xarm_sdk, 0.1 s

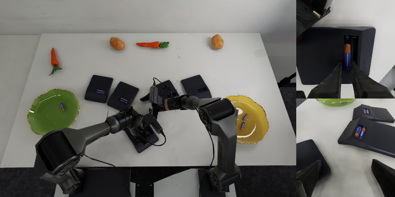R 320 20 21, 5 88 -48, 100 -6 -2, 94. L 179 28 39, -9 -10 -99, -84 -53 13, 14. Camera 5 -5 857, 41 -1 -91, -1 -100 0
right.set_servo_cartesian([320.0, 19.8, 21.4, -178.0, -61.6, 84.6])
right.set_gripper_position(797)
left.set_servo_cartesian([179.0, 28.3, 39.1, 172.5, -2.3, -57.7])
left.set_gripper_position(121)

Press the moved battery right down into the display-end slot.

left.set_servo_cartesian([178.9, 28.5, 38.5, 172.4, -2.2, -57.5])
left.set_gripper_position(117)
